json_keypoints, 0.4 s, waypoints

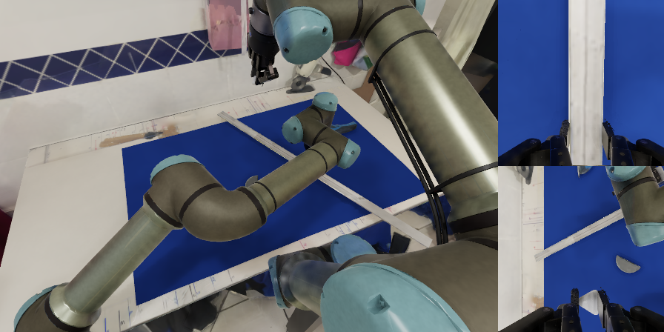R 429 -249 486, 41 -4 -91, -91 -1 -41, 23. L 406 -467 60, 0 0 -100, -41 91 0, 38. Camera -119 -8 821, 61 -24 -75, -38 -93 -1
{"right": {"points": [379.4, -244.0, 594.8, 448.7, -249.1, 494.6, 409.6, -249.3, 476.8]}, "left": {"points": [406.1, -467.4, 179.7, 394.7, -441.0, 59.7, 418.3, -493.8, 59.8]}}

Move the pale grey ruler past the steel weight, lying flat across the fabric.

{"right": {"points": [378.9, -243.6, 595.3, 437.9, -248.8, 490.5, 419.6, -248.9, 482.1]}, "left": {"points": [400.1, -471.5, 176.1, 396.6, -461.8, 56.1, 404.6, -480.1, 56.0]}}
